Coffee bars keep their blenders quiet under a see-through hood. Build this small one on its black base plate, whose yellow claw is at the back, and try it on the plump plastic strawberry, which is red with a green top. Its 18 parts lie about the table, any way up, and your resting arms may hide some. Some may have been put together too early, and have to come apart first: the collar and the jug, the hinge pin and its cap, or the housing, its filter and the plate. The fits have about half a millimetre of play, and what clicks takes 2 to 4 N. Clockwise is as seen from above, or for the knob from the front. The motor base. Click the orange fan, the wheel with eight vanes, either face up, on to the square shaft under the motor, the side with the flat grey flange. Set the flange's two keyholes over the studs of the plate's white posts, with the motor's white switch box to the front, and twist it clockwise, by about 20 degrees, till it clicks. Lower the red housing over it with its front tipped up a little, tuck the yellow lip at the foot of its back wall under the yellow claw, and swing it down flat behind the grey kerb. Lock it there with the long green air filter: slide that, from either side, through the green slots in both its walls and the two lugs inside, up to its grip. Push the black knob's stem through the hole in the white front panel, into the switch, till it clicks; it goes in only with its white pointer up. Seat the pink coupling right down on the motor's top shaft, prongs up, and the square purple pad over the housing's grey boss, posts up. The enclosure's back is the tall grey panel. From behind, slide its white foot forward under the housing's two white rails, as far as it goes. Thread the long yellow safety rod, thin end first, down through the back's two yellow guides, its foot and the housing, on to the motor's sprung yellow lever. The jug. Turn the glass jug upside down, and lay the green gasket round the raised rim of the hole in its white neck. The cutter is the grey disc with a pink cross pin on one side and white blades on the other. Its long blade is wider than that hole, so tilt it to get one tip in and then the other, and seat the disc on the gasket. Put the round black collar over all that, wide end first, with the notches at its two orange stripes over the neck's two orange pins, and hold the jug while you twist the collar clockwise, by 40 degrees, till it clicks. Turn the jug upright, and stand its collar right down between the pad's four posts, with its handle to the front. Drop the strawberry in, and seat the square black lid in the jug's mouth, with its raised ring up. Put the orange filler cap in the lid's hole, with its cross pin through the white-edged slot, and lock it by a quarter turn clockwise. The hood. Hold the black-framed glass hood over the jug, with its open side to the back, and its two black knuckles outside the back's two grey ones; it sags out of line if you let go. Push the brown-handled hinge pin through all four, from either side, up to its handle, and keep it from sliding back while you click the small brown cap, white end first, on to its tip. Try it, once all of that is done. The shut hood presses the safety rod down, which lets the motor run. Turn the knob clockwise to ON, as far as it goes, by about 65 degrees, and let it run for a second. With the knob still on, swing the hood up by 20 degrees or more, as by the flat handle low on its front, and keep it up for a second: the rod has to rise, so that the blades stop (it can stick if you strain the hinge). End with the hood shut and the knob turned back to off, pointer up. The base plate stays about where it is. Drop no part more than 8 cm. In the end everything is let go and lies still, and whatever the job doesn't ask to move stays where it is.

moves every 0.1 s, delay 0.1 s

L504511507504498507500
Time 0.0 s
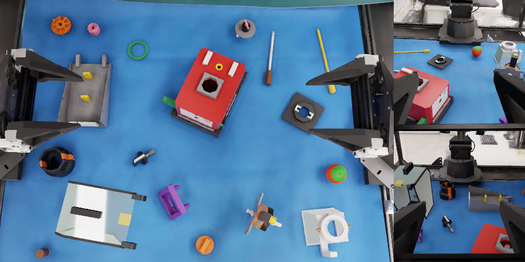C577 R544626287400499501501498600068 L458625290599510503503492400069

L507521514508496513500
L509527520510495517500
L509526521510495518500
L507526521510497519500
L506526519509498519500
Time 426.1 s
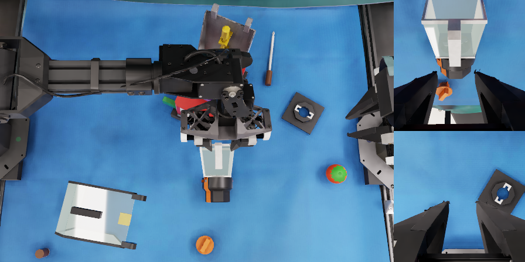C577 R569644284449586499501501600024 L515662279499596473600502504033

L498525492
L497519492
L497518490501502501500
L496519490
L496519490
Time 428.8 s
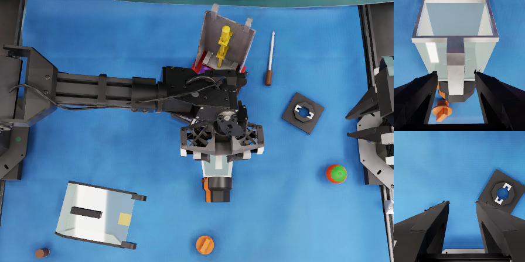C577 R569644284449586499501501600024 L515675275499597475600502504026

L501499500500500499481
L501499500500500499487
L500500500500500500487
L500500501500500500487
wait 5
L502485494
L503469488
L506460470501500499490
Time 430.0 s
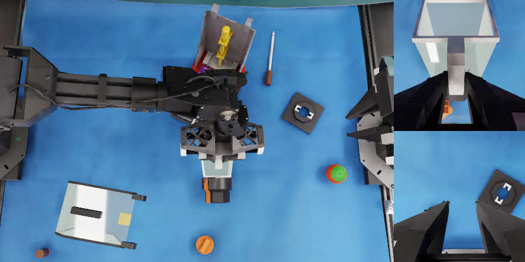C577 R569644284449586499501501600024 L515673275499597475600502504014

L508458453502501499490
L502466460510503498490
L494476474517505498490
L491484497520505498490
L491485512521503497490
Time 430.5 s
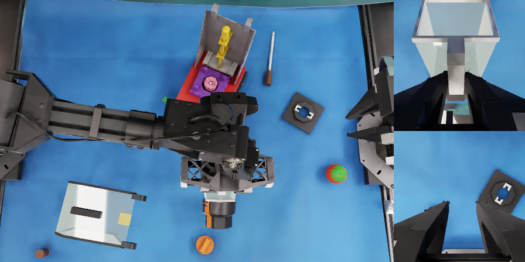C577 R569644284449586499501501600024 L514662261497599488600503500014

L491482521522503495490
L490478523522503495490
L490476521522504495490
L490475520522505495490
L490473521522505494490
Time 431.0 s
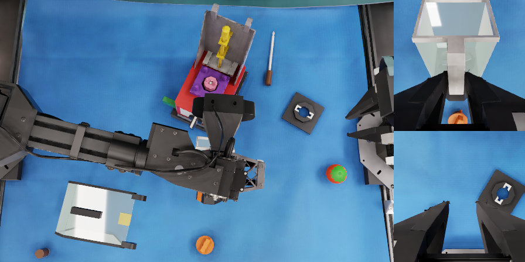C577 R569644284449586499501501600024 L511659270501598521600501494014

L491471521522505494490
L492469521522505493490
L493468520522506493490
L494465518522506493490
L496463517523506492490
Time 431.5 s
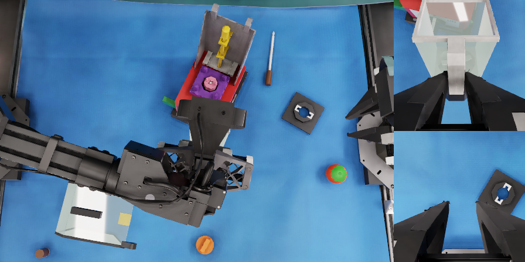C577 R569644284449586499501501600024 L507651278509586550599498485014

L496461515523506492490
L496459514522507492490
L496457512522507491490
L496456512522507491490
L496456509522507491490
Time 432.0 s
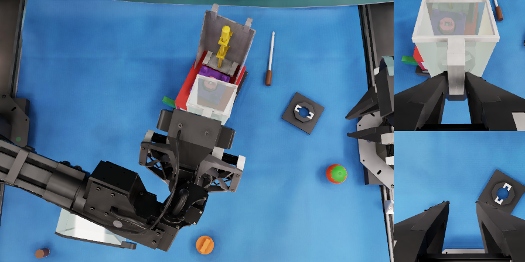C577 R569644284449586499501501600024 L505639283522565573596497474014

L497455508522507491490
L497459510522507490490
L498465512522507490490
L500486520517506491490
L502503525511504493490
